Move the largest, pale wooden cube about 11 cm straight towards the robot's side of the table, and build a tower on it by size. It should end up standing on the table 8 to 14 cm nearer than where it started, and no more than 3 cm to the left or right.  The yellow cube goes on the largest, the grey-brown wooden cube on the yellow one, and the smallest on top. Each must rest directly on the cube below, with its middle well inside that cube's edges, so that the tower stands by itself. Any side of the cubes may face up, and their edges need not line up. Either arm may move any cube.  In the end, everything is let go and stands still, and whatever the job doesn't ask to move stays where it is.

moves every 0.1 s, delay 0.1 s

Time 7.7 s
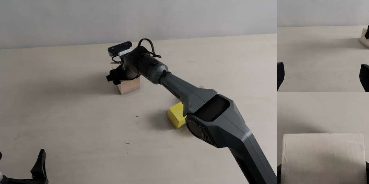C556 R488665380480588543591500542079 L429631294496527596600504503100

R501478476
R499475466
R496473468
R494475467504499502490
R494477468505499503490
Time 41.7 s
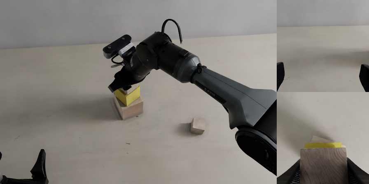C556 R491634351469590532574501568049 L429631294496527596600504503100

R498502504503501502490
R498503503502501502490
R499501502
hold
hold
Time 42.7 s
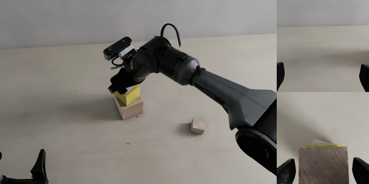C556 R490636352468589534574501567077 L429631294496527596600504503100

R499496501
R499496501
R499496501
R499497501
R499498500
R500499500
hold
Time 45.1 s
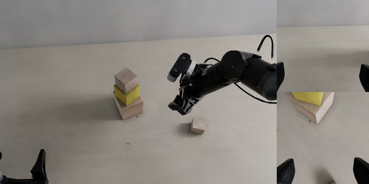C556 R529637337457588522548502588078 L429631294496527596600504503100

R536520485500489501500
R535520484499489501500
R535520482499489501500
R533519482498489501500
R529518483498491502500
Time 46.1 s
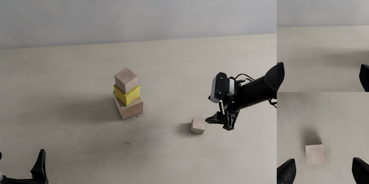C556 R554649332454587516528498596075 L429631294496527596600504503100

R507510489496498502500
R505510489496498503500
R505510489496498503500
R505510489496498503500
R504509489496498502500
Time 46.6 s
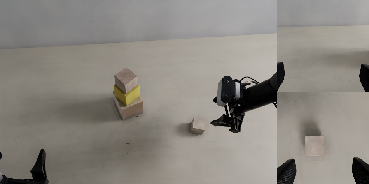C556 R558651331453587515525497597075 L429631294496527596600504503100

R501507490495499502500
R498506491495499503500
R497505491495499503500
R498505491496500502500
R498504492496500502500
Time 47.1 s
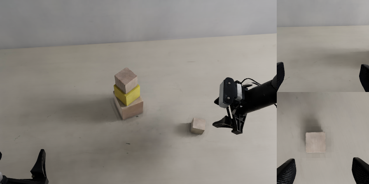C556 R559652330453587513524498597075 L429631294496527596600504503100

R498504493497500502500
R498502496
R499501498
hold
hold
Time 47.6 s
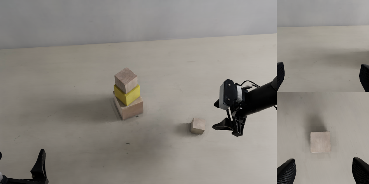C556 R559652328451587511524501597075 L429631294496527596600504503100

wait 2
R495509500
R491517501500499500500
R486527503
R485529505502498499500
R486525506
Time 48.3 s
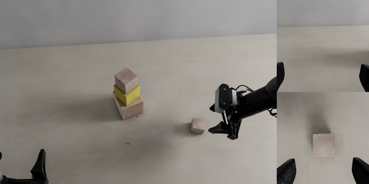C556 R556658327450586509524504597075 L429631294496527596600504503100

R489521507
R490518507
R492515506
R493513505
R495510505
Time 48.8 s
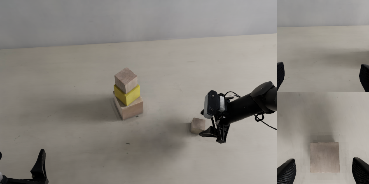C556 R552667328450586509523503597075 L429631294496527596600504503100

R496507504
R497506503
R496507503
R496508503
R496508503
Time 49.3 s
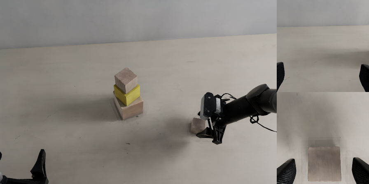C556 R550670329450586509523503597075 L429631294496527596600504503100

R498506503
R499503503
R499501502501500498490
R499501502501499498490
R500501502501500499481
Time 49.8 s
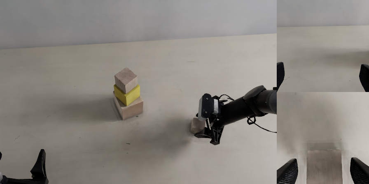C556 R549671329450586509523503597066 L429631294496527596600504503100

R501501503501500499481
R501500502501500499481
R500500502501500499481
R500500501501500499481
R500500501500500499481
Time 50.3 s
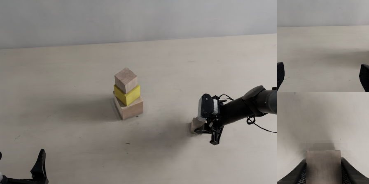C556 R549671329451587510523502597039 L429631294496527596600504503100

R500500501500500499490
R500500501500500500490
R501500501501499500490
hold
hold
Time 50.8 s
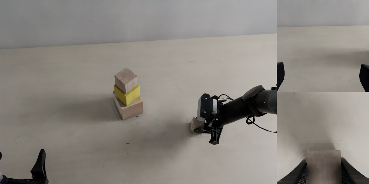C556 R549671329451587510523502597039 L429631294496527596600504503100

hold
R499487501500500500490
R497474502
R493454503500505500490
R487439503499507501490
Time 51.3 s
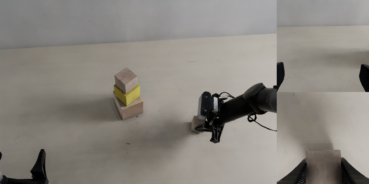C556 R549668331453587511523500597039 L429631294496527596600504503100

R481431503499511502490
R478430504498512502490
R472433506498514502490
R467436508498515501490
R460441511498517501490
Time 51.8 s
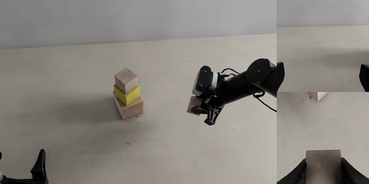C556 R541642335454587518537500593039 L429631294496527596600504503100

R456446514498517501490
R457458514498516501490
R461469513498514501490
R464479513497513500490
R476487508497509500490
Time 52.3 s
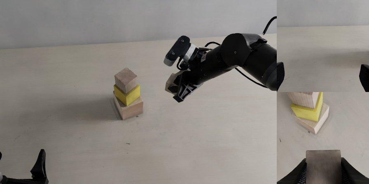C556 R523624341458587527554500584039 L429631294496527596600504503100

R474488509498509500490
R470488510499508500490
R464486513499510500490
R474490509499508500490
R473491510499507501490
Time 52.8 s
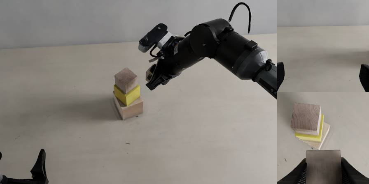C556 R508619346462587531564501576039 L429631294496527596600504503100

R470491511500507502490
R466489514501508502490
R473491509501507502490
R477498508500506501490
R481504507500504501490
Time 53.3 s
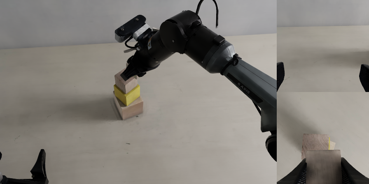C556 R496617350463586535570501571039 L429631294496527596600504503100

R482507507500504500490
R484506506500503500490
R486503505
R492499503
R496501501
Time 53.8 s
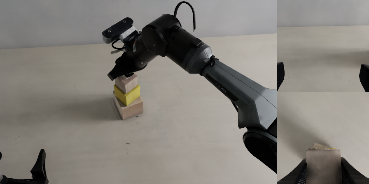C556 R490620352465586536572501569039 L429631294496527596600504503100

R499502500499502500490
R499504500498502499490
R499506499
R499507499498501499490
R500504499
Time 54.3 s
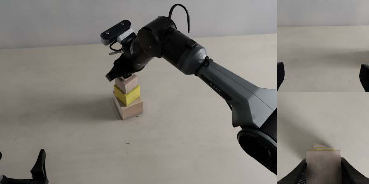C556 R490623353466587535573501568039 L429631294496527596600504503100

R500503499
hold
hold
hold
hold
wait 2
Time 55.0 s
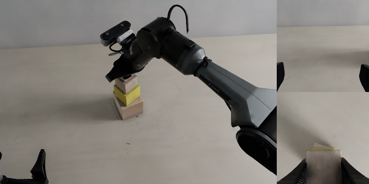C556 R490624353466588535573501568039 L429631294496527596600504503100

R500500499500500499536
R500500499500500499536
R500500499500500499525
R501500499499500500505
hold
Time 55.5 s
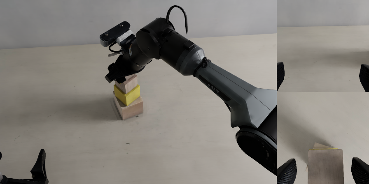C556 R489624353467588535573501568073 L429631294496527596600504503100

hold
hold
R503490497501500501500
R505482493503500502500
R510469488505500505500
R514457484507500507500
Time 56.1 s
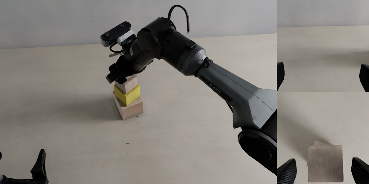C556 R491622351467588535573501568073 L429631294496527596600504503100

R515450483510500508500
R514449484511500509500
R512456486509500508500
R510463489507500507500
R506476494505500504500
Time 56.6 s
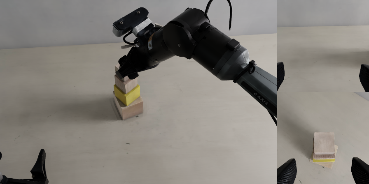C556 R497605345460581543573501568073 L429631294496527596600504503100

R502486497503500503500
R500493499
R500495500
R500495500
R500495500
R500495500
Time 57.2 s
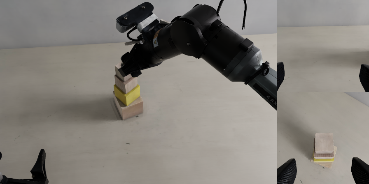C556 R498602344458579544573501568073 L429631294496527596600504503100

R500496500
R500497500
hold
hold
hold
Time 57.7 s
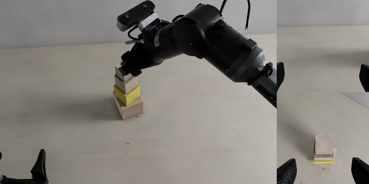C556 R498601344457578545573501568073 L429631294496527596600504503100

hold
hold
hold
hold
hold
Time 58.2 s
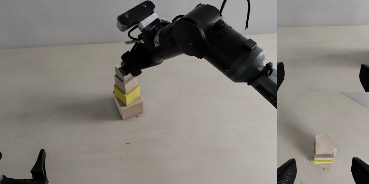C556 R498601343457578545573501568073 L429631294496527596600504503100

hold
hold
hold
hold
hold
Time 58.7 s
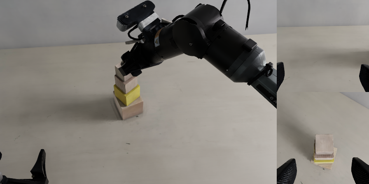C556 R498601343457578545573501568073 L429631294496527596600504503100

done
